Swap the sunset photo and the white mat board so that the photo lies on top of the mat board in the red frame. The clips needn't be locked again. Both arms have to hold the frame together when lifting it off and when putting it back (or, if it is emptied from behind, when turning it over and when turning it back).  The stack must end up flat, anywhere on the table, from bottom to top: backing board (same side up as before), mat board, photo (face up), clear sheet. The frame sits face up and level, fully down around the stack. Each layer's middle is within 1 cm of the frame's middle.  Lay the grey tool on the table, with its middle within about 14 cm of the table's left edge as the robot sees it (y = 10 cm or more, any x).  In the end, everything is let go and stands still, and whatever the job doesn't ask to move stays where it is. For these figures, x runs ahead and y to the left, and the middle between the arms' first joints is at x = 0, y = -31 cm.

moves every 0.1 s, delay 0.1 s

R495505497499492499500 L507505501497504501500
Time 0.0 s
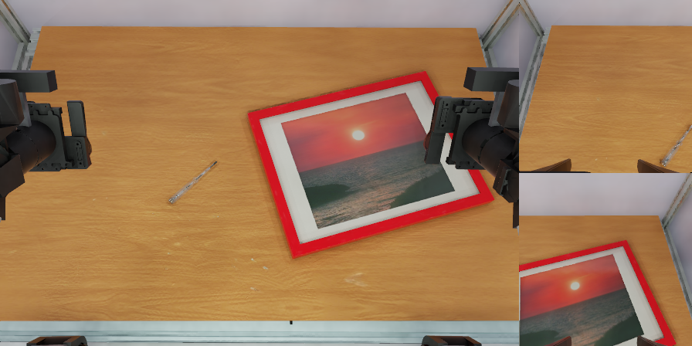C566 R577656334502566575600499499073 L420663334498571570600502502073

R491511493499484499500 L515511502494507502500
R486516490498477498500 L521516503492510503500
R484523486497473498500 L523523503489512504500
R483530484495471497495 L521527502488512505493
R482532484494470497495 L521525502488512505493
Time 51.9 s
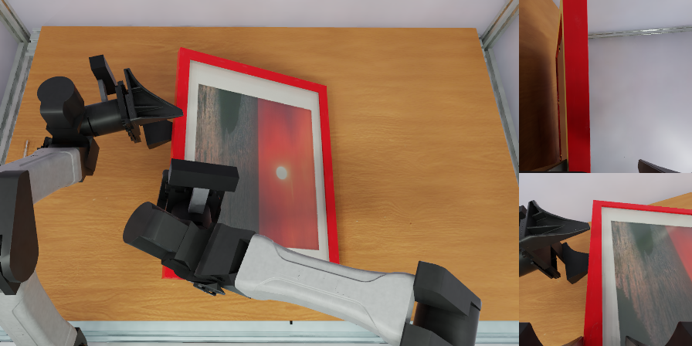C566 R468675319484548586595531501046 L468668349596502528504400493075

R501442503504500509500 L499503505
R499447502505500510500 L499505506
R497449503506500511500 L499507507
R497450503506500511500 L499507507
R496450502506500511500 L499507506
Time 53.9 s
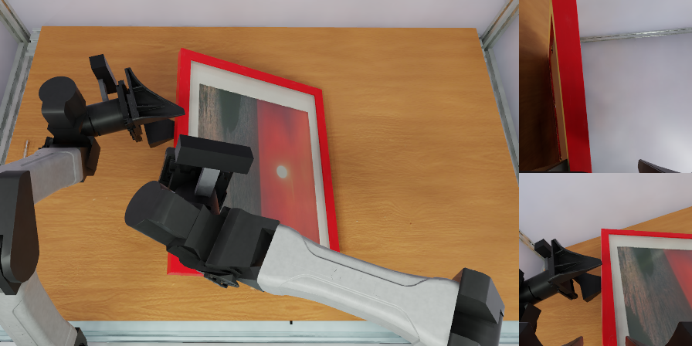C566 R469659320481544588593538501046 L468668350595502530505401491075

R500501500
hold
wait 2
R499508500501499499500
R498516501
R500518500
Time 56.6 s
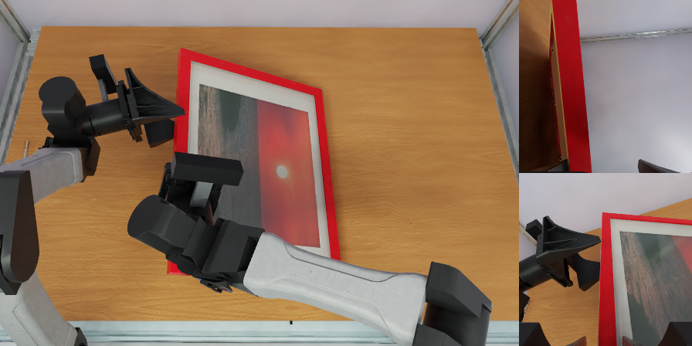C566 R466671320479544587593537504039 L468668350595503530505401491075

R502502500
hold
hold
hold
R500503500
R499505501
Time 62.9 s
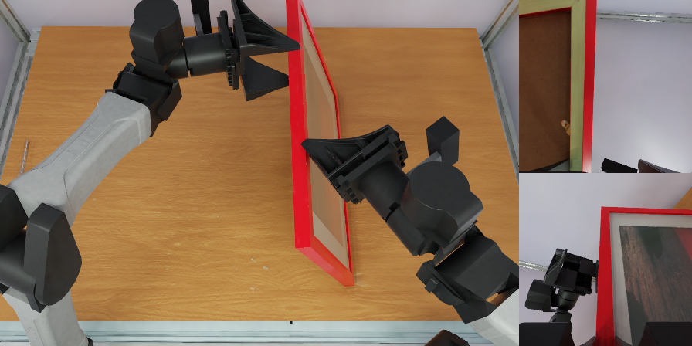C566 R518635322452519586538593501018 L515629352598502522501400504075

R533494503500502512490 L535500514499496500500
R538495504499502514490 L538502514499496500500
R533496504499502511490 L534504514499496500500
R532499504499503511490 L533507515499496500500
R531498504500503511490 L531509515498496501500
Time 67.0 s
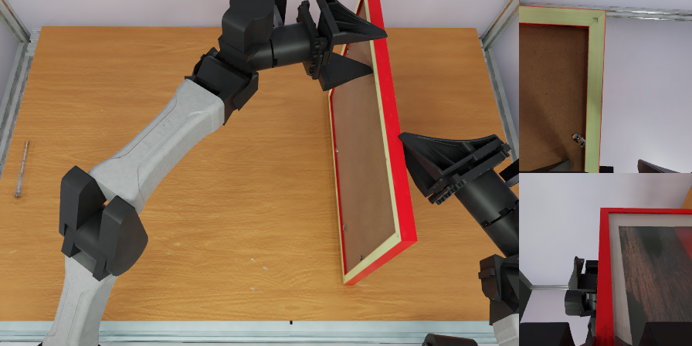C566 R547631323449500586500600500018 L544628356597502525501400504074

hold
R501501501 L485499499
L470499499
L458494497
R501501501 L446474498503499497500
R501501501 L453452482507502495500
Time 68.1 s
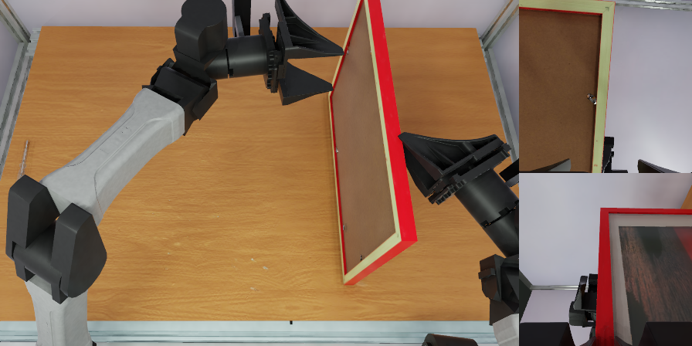C566 R548631323449500586500600500018 L528629348599504516503400507073

L497489448503510501500
L497482458505508499500
L496484459506506499500
L494490459505505500500
L495497455505506501500
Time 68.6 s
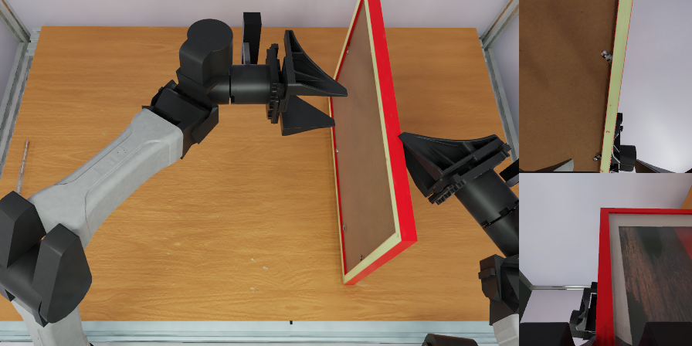C566 R548631323449500586500600500018 L529633333600508506507401509068

L497492465505505500500
L498496467511504500496
L498502468516503500500
L499505468519503500500
L501508470524503499500
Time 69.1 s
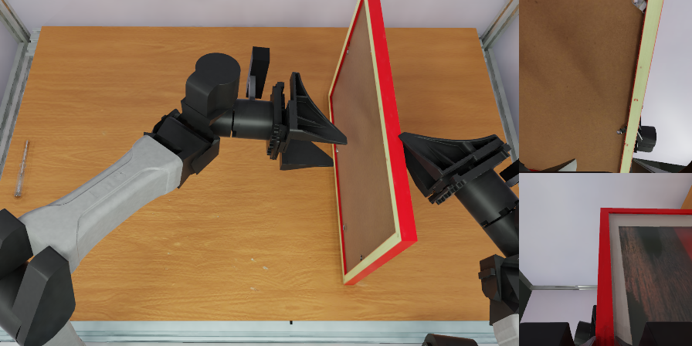C566 R548631323449500586500600500018 L529641319599513498513401504062

L502510473528501499500
L501512476531501499495
L501512478533500499495
L500511482534500498495
L500511484534500498500
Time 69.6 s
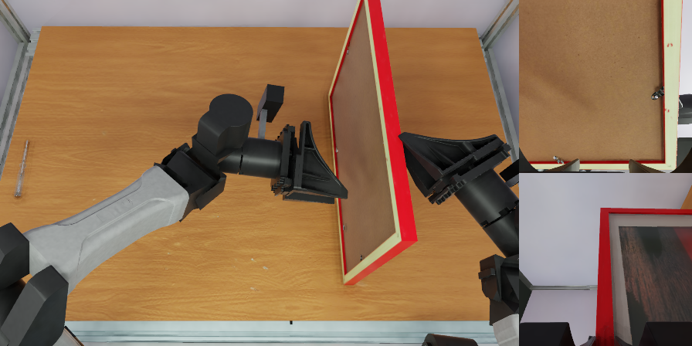C566 R548631323449500586500600500018 L531653307598517494515404476056

L500510486533500498500
L499510487533500497500
L499509489533500497494
L498509490533500498494
L498508491533500498500
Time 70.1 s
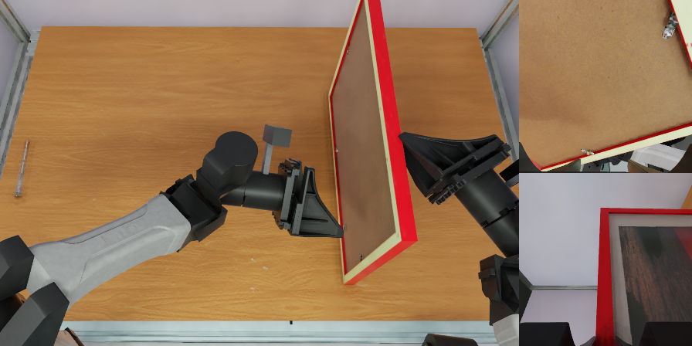C566 R548631323449500586500600500018 L531665299598519493512418444050

L498506492534500497500
L497504493534500497496
L497504494533500497500
L496503496533500497494
L496502497533500496500
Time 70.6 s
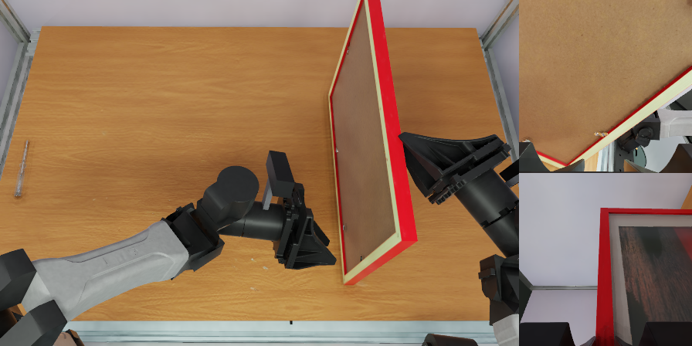C566 R548631323449500586500600500018 L530674292597522494508443419044

L496501497533500496500
L496500497532500496500
L497497498532499496495
L497495499532499496495
L507486499529498492500
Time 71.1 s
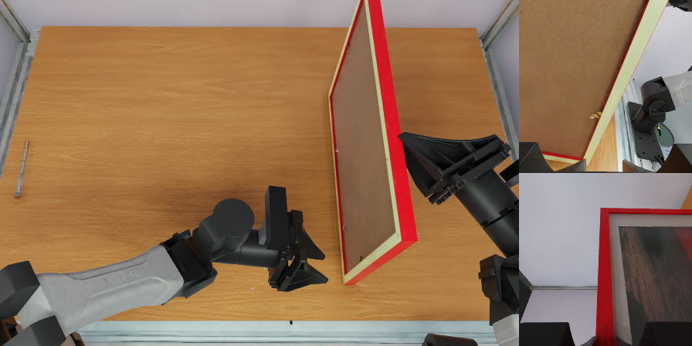C566 R548631323449500586500600500018 L528681287597522495501474403037

L518479499527497488500
L519488503518497491500
L514507508508495498500
L510519512502495503500
L509513511501495502500
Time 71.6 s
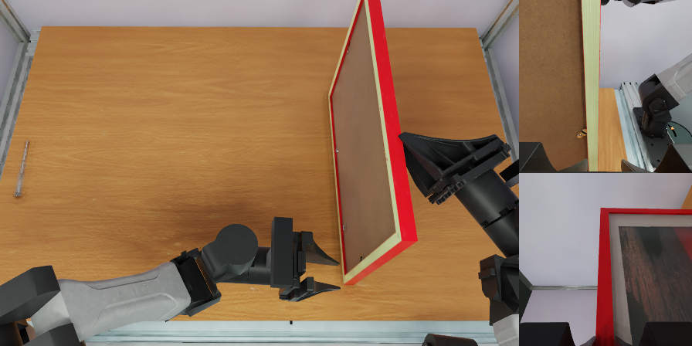C566 R548631323449500586500600500018 L533681284599514497497497400037

L510502509502496500500
L511496509502497499500
L511493510502497498500
L512491511503497497500
L513490510503497497500
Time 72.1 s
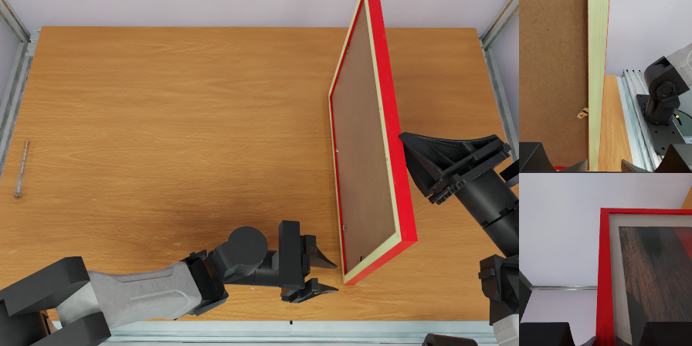C566 R548631323449500586500600500018 L534689284598520498499495400037

L513490510503497497500
L512487510503497496500
L511485510503497496500
L510483510503497496500
L510482510503497496500
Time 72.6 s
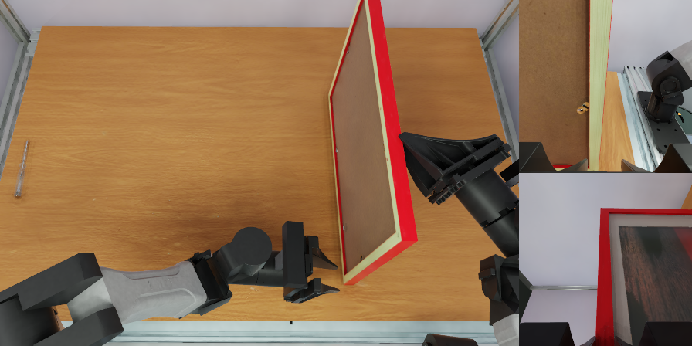C566 R548631323449500586500600500018 L535691285598521498499494400037

L510483510503497496500
L509483509503497496500
L507487507503497497500
L504493504502498498500
L502495502
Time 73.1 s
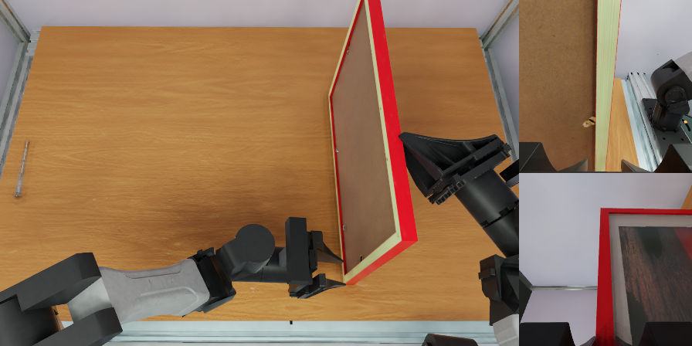C566 R548631323449500586500600500018 L537688287598518500501496400037

L501496501
L501497501
L501497500
L500497500
hold
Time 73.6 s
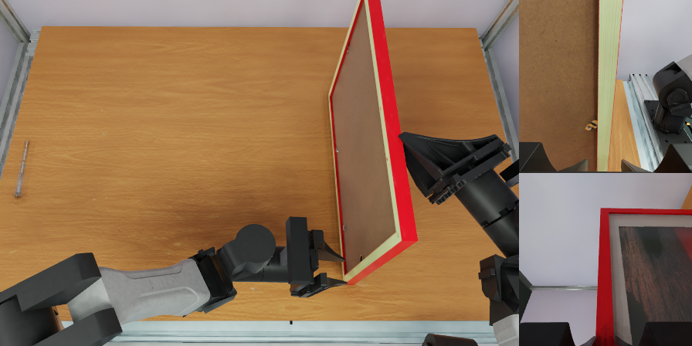C566 R548631323449500586500600500018 L538687287598517501502497400037

hold
L508498501
L517497503
L519499503
L515507501
L509512499498500504496
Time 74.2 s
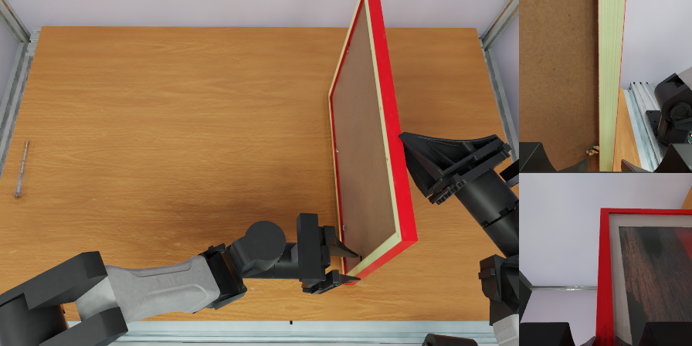C566 R548631323449500586500600500018 L543683288599514501501499400037

L507512498498500504500
L505513497498500503488
L504513494498501503493
R498502500 L503511493497501503489
R498502500 L502506495498501503495
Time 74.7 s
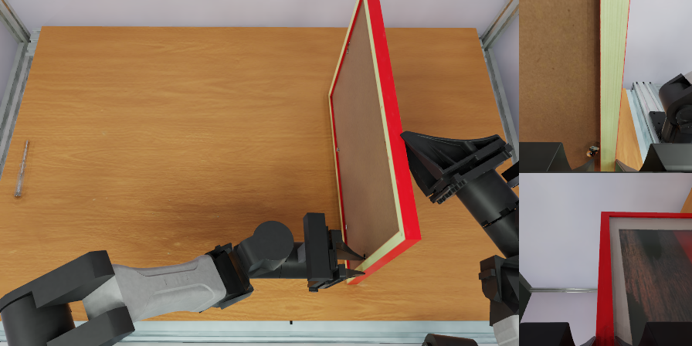C566 R548631323451500587500600500018 L545684289599515502503499400022

R498502500 L501501495498501503500
R498502499 L500495497498501502500
R497502499 L500489497
R497502499 L500484497
R497502499 L500480497
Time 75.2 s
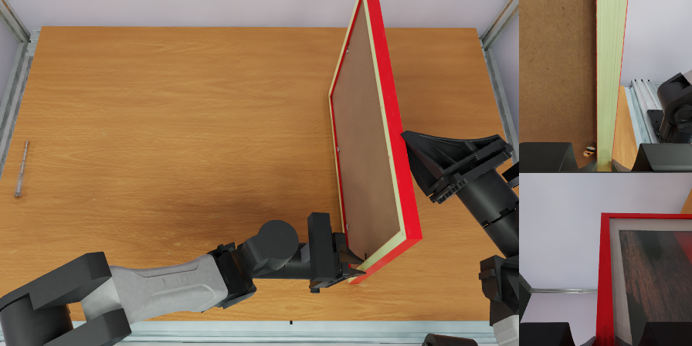C566 R548631323451500587500600500018 L545684288598518501502498400016

R497502499 L500476497
R498502499 L500476498
R498502499 L500479498500501497500
R497502499 L500484498
R497502499 L500485497
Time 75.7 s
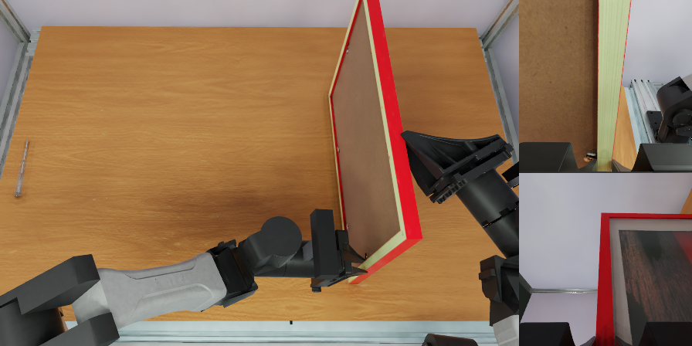C566 R548631323451500587500600500018 L545682288598519502502497400016

R497502499 L500485498
R497502499 L500485497500501497513
R497502499 L500488498500501498513
R497502499 L500492499500500499507
R497502499 L500493502
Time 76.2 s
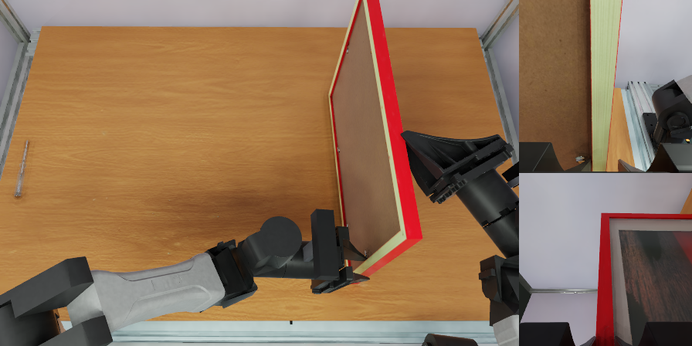C566 R548631323451500587500600500018 L545680287598519500500496400030

R498502499 L500496502
R497502499
R497502499 L500502501500499500510
R497502499 L500502501500499500510
R497502499 L500502502500499500507
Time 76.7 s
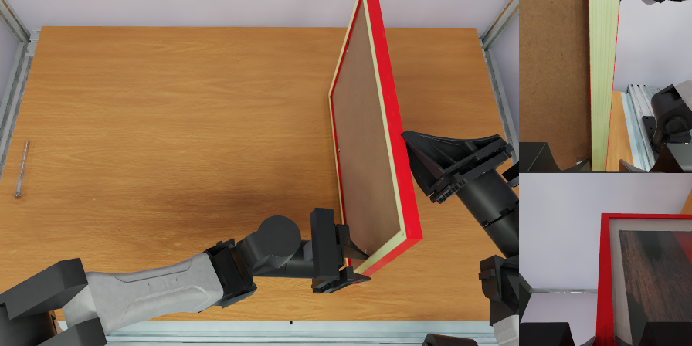C566 R548631323452500587500600500018 L546678287599517500500497400036

R497502499 L499503503
R497502499 L499503503
R497502499 L499503502
R497502499 L485504499
R497502499 L470506496500499501500
R497502499 L460509491
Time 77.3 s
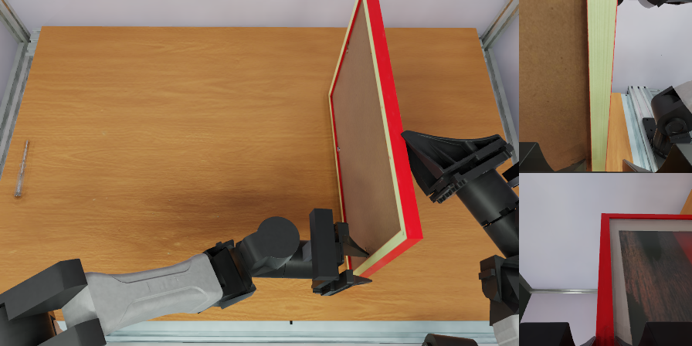C566 R549631323452500588500600500018 L545676286599516500501498400040

R497502498 L466506503493500503500
R497502499 L476502514488500502500
R497502499 L487499514480501502500
R497502499 L495495506475502501500
R497502499 L503486501473503499500
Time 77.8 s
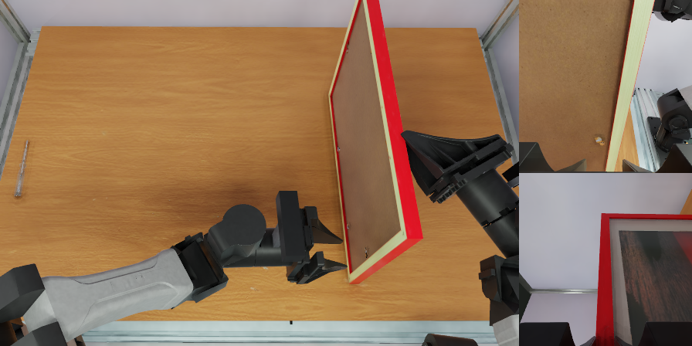C566 R549631323452500588500600500018 L535674292599515506508489401040

R497502498 L505484501472503499500
R497502499 L504488502470502500500
R497502499 L504491503469502501500
R497502499 L504494503468502502500
R497502499 L504495504468502502500
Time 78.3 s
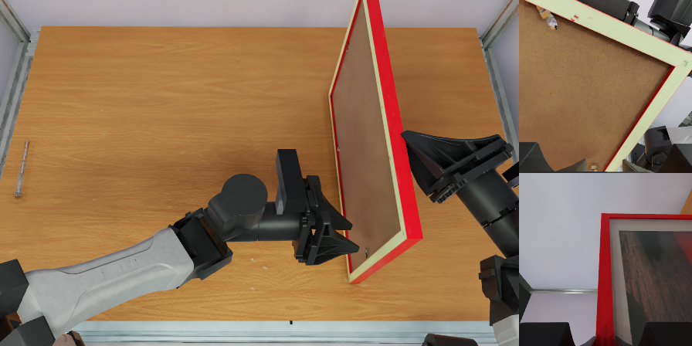C566 R548631323452500588500600500018 L538662296599511505509460409040

R497502498 L504495505468502502500
R497502498 L504494505468502502500
R497502499 L503493506467503502500
R497502499 L502492507467503501500
R497502498 L502491508467503501500
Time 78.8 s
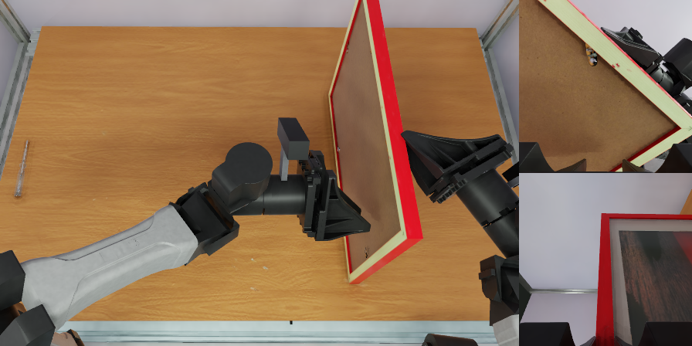C566 R548631323452500588500600500018 L540652300599509505510432427040

R497502499 L501492508467503502500
R497502499 L501491508467503502500
R497502499 L501490509468503502500
R497502499 L500490510468503502500
R497502499 L500490511467503502500
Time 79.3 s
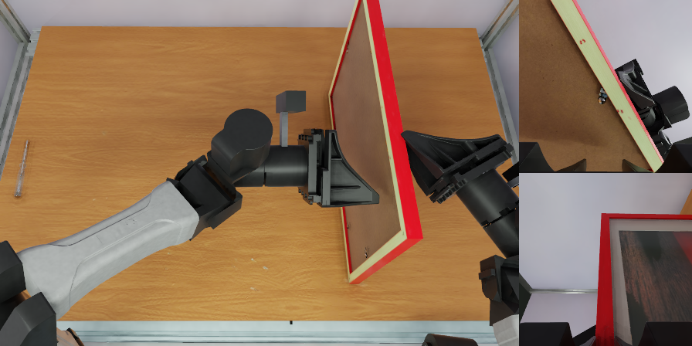C566 R548631323452500588500600500018 L540641305600508504509412453040

R497502499 L499490513467502501500
R497502499 L499489514467503501500
R497501498 L498490514467503502500
R497502499 L498490515467503502500
R497502499 L499499510475504502500
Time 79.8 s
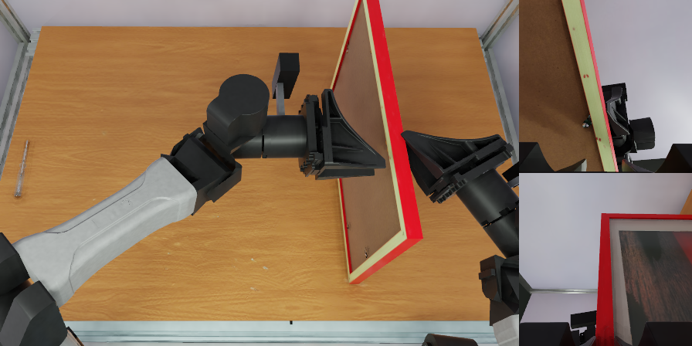C566 R548631323452500588500600500018 L540630312600506505507401485040

R497502499 L500508505482504503500
R497502498 L501516502488505504500
R497502499 L502519501491504504500
R497502499 L502518502493504504500
R497502499 L501518502493504504500
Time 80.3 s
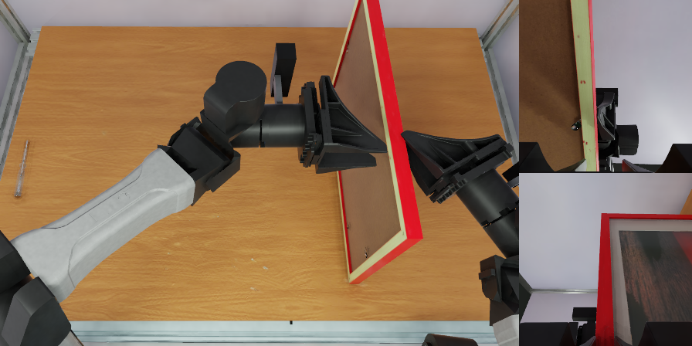C566 R548631323452500588500600500018 L539627313600505504506400498040

R497502499 L501516502495503503500
R497502499 L500510501497502502500
R497502499 L499503499
R497502499
R497502499
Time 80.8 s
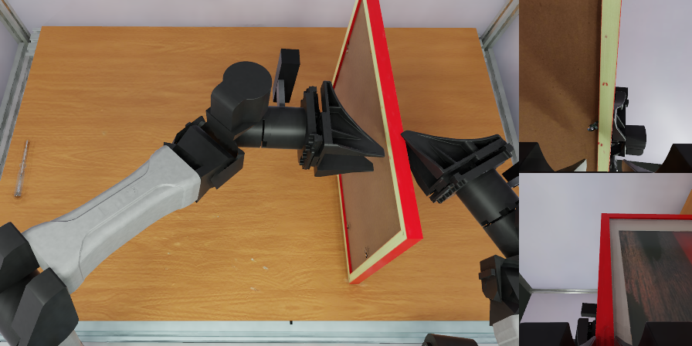C566 R548631323452500588500600500018 L540631313600509500509400504040

R497502499
R497502499
R497502499 L510501502500498500500
R497502499 L519502503
R497502499 L523502503
R497502499 L522502502
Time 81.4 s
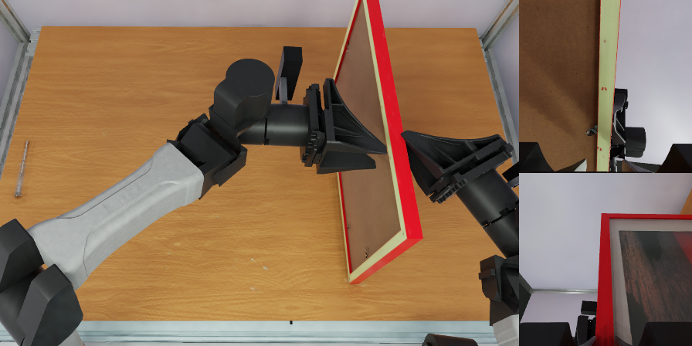C566 R548631323452500588500600500018 L541631315600509501508400503040

R497502499 L518500498500498500492
R497502499 L514497497500498500492
R497502499 L510496498501498500488
R497502499 L508497498501498499494
R497502499 L508499500501498500491
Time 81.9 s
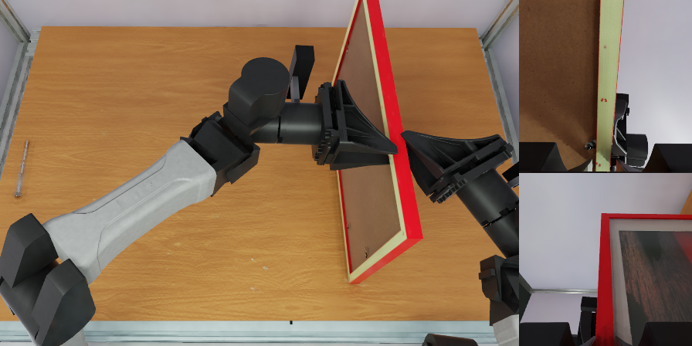C566 R548631323452500588500600500018 L545631315600509501509401504023

R497502498 L507497502
R497502499 L507497507
R497502498 L506497512
R497502498 L505497515
R497502498 L504497517
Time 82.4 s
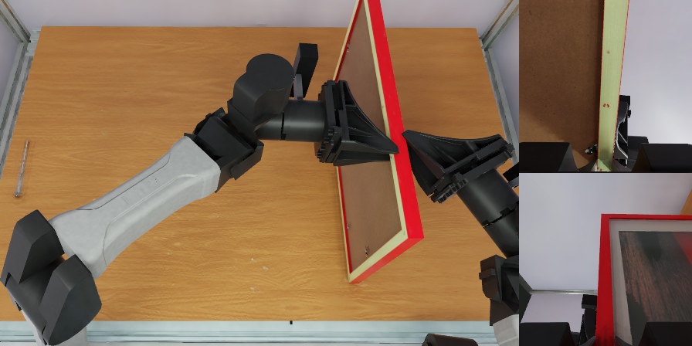C566 R549631324452500588500600500018 L546631316600510500510401505017

R496502498 L504497521502497498500
R495502498500497500490 L503497524502495499500
R495502497500497500490 L502497522502493499500
R495502497500496500490 L502497519502493499500
R494502496500496500490 L502497515502493499500
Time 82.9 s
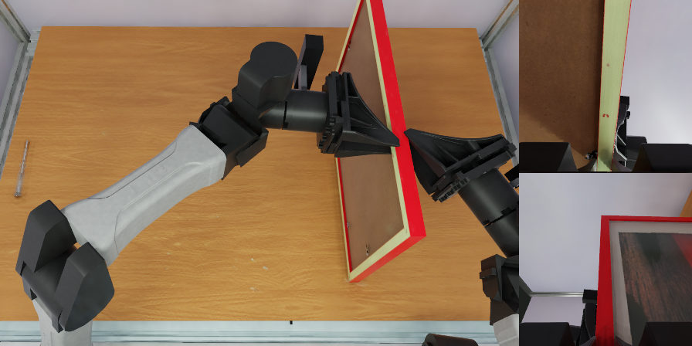C566 R550631324453500589500600500018 L547631319599509496510401505017

R494502496500496500490 L502497515502493499500
R494502496500496500490 L502497515502493499500
R494502496500496500490 L502497515502493499512
R495502497500496500490 L502498514502493499512
R495502496500496500490 L502500513501493500506
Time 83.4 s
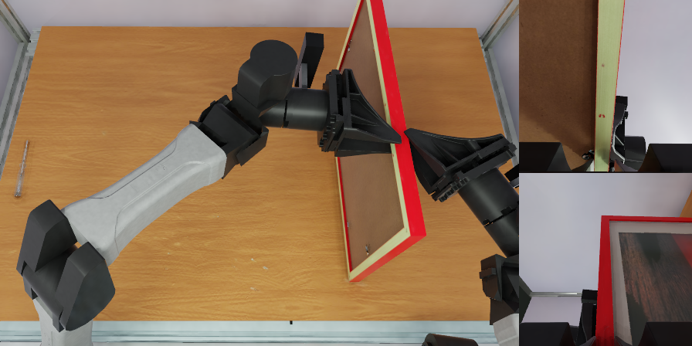C566 R550631324454500589500600500018 L547630320600508497509400504027

R495502496500496500490 L501505510500495501500
R494502496499496500490 L501504503
R494502496499496500490 L502502494
R495502496500496500490 L502500490500504500500
R495501496500496500490 L501500490500504500511
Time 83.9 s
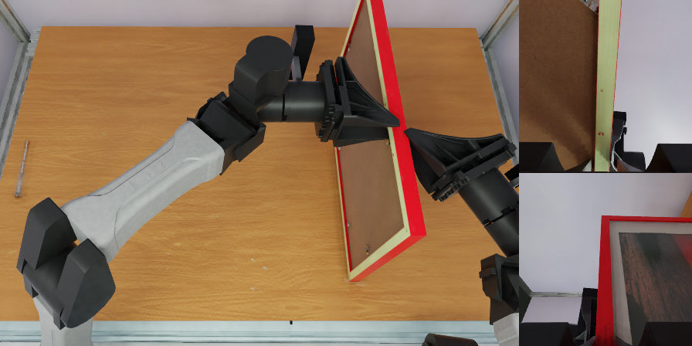C566 R550631324454500589500600500018 L547631325599509506509400504029

R494502496499496500490 L501500490500504500511
R494502496499496500490 L501501492500504500506
R495502496500496500490 L500501494500503500500
R495501496500496500490 L500500494500503500500
R494502496499496500490 L500500495
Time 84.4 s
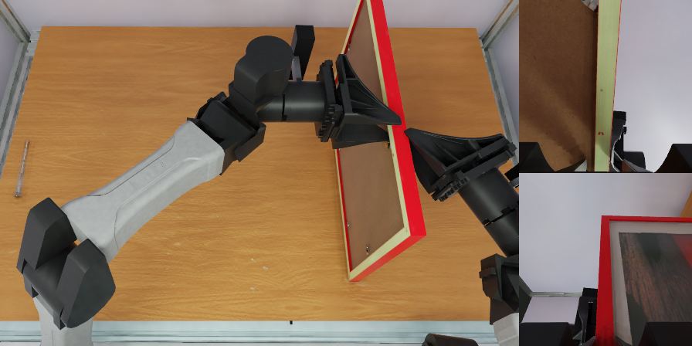C566 R550631324454500589500600500018 L547631325599509505509400504039

R494502496500496500490 L500500496
R495502496500496500490 L488501497
R495502496499496500490 L476502498
R495502496499496500490 L476503512499496500500
R494501496500496500490 L477496528500490500500
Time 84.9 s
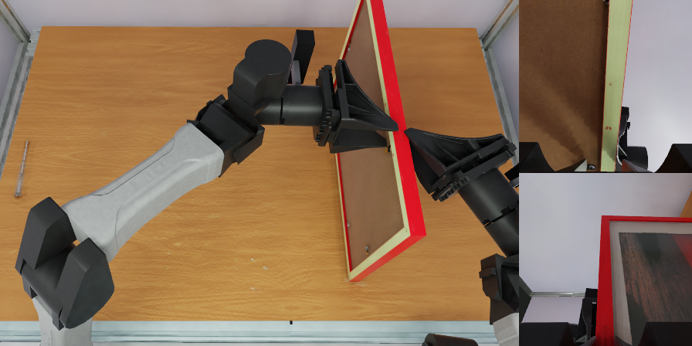C566 R550631324454500589500600500018 L545633324600509502509401505040

R495502496500496500490 L481488537502486499500
R495502496500496500490 L485488544502483499500
R495502496499496500490 L490488548502481499500
R495502496499496500490 L493490553501480499500
R495502496500496500490 L495498543499483500500
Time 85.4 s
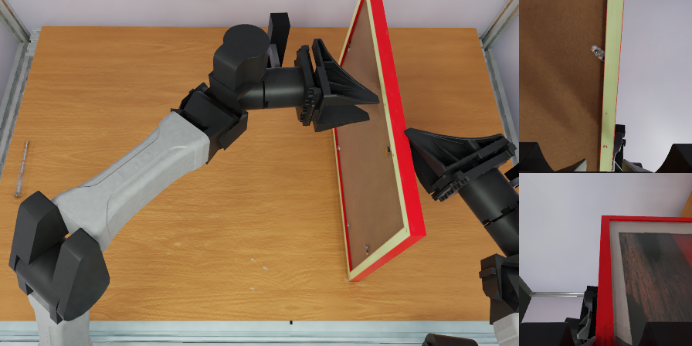C566 R550631324454500589500600500018 L540631336599508515508400504040

R495501496500496500490 L495503546498483501500
R495502496499496500490 L495502550498482501500
R495502496499496500490 L493499554499480500500
R495501496500496500490 L491498545499483500500
R495502496500496500490 L491498541498484500500
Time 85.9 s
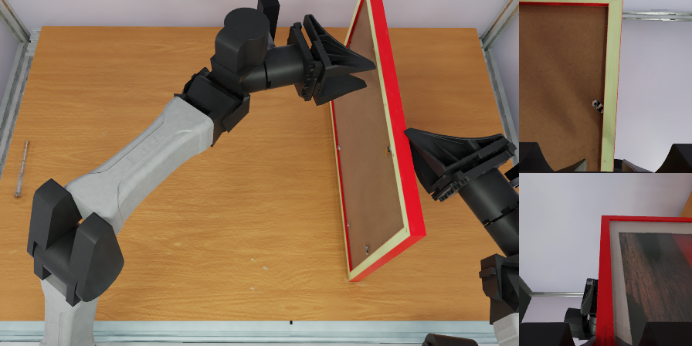C566 R550631324454500589500600500018 L541632350595509531508400504040

R495502496499497500490 L492498536498486499500
R495502496499496500490 L493498534499487499500
R495501496500496500490 L492499532499488500500
R495501496500496500490 L492499530498489500500
R495502496499497500490 L492498526499490500500
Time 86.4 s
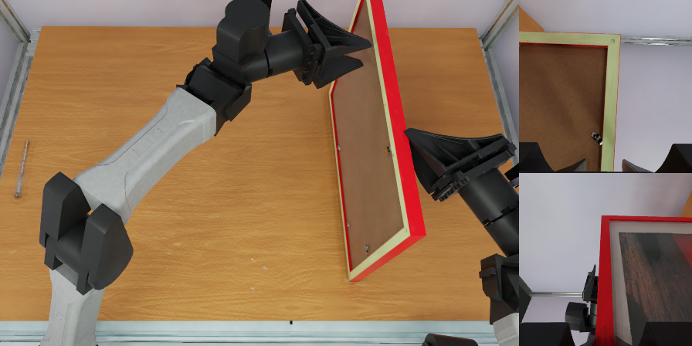C566 R550631324453500589500600500018 L540632360591509541507400505040

R495502496500497500490 L492498524499490499500
R495501496500496500490 L492499523499491499500
R495502496500497500490 L492500523498491500500
R495502496499496500490 L491499523498491500500
R495502496499497500490 L491499519499492500500
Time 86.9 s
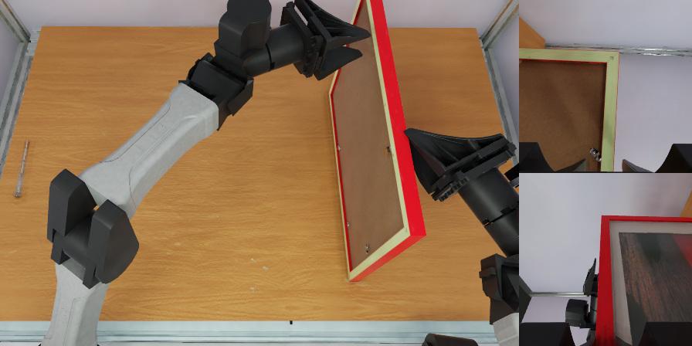C566 R550631324453500589500600500018 L540632364588509546507400506040

R495501496500497500490 L491498516499493499500
R495501496500497500490 L492499514499494499500
R495502496500497500490 L492499513499494499500
R495502496499497500490 L493499513499495499500
R495502496499497500490 L493499512499495499500
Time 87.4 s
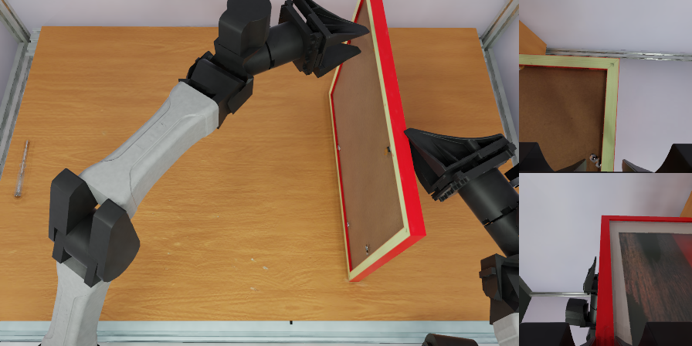C566 R550631324453500589500600500018 L540632366587509548507400506040

R495501496500497500490 L494499511499496500500
R495501496500497500490 L496499507499497500500
R495502496500497500490 L498499503
R495501496500497500490
R495501496500497500490
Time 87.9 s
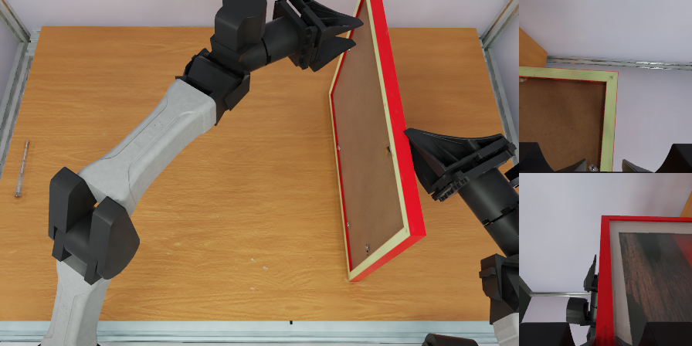C566 R550631324453500589500600500018 L538632369585509552506400507040

R495502496500497500490
R495501496500497500490
R495501496500497500490 L501499498
R495502496500497500490 L501498499
R495501496500497500490 L500499499
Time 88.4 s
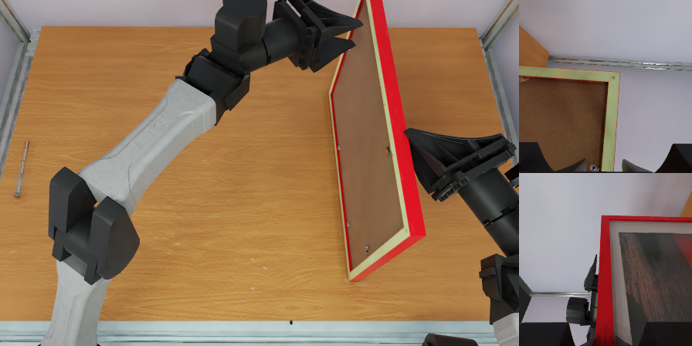C566 R550631324453500588500600500018 L538632369585510552507401508040

R495502496499497500490 L501499499
R495502496500497500490
R495501496500497500490
R495501496500497500490 L511500501
R495501496500497500490 L521499503
R495502496500497500490 L522500504
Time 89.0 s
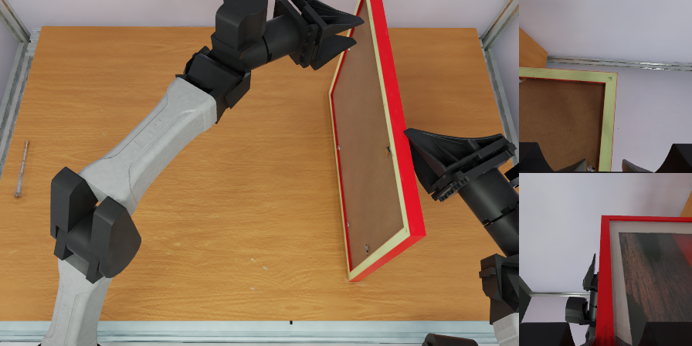C566 R550631324453500588500600500018 L539631370585509552507400507040

R495502496499497500490 L522503500
R495502496499497500490 L519504497500501500493
R495501496500497500490 L515501496500500500493
R495501496500497500490 L510500497500500500489
R495501496500497500490 L506500498500500500493
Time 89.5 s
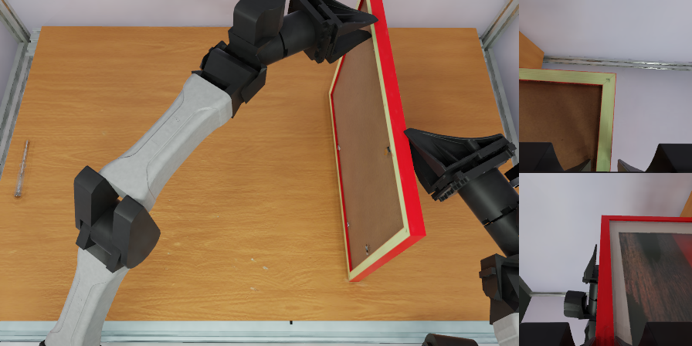C566 R550631324453500588500600500018 L544631371585509552507400507029

R495501496500497500490 L506501495500500500489
R495501496500497500490 L505498492
R495501496500497500490 L505497487
R495501496499497500490 L505499481
R495501496499497500490 L505499475
